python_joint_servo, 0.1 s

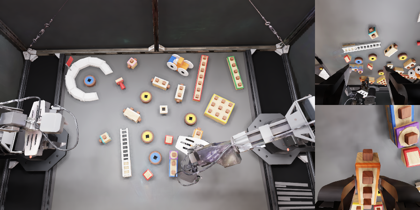R joints 15 10 23 -16 64 -46, -20 -138 64, 24 -3 -97, 36 93 6, 31. L joints -4 -51 39 1 76 -4, -4 290 242, -2 -44 -90, 100 -2 -1, 55. Camera -146 0 925, 31 0 -95, -3 -100 -1
right.servo_j([0.265, 0.180, 0.409, -0.275, 1.113, -0.800])
right.gripper.move(0.031)
left.servo_j([-0.061, -0.889, 0.683, 0.020, 1.332, -0.068])
left.gripper.move(0.055)

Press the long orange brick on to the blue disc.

right.servo_j([0.238, 0.133, 0.370, -0.313, 1.043, -0.716])
right.gripper.move(0.000)
left.servo_j([-0.047, -0.877, 0.681, 0.019, 1.329, -0.062])
left.gripper.move(0.056)
